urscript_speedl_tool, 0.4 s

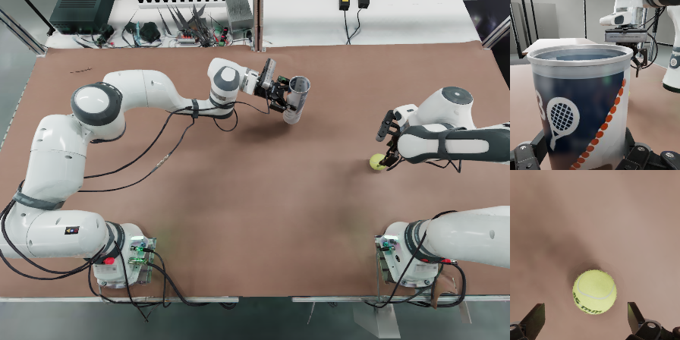R 499 827 372, 0 100 -2, 48 2 88, 86. L 159 759 576, 94 25 -24, -25 0 -97, 74. Camera 936, -1 94 35, 100 1 0

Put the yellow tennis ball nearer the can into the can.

speedl(in_tool([-0.018, -0.001, 0.020, 0.00, 0.00, 0.00]), a=5) # right
rq_move(0) # right
speedl(in_tool([-0.001, 0.000, 0.000, 0.00, 0.00, 0.00]), a=5) # left
rq_move(153) # left
